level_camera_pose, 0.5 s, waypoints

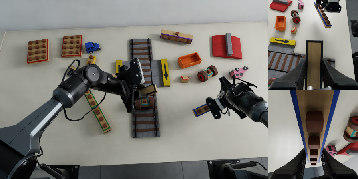R 373 732 315, 30 89 35, -40 -22 89, 31. L 26 617 287, 70 71 12, 18 0 -98, 31. Camera 827, 0 90 43, 100 0 0
R593683329530589535460478589031 L507654322570571512518500402031

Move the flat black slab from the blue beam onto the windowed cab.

R594688336535586536430499571000 L507654322569571513518500402000
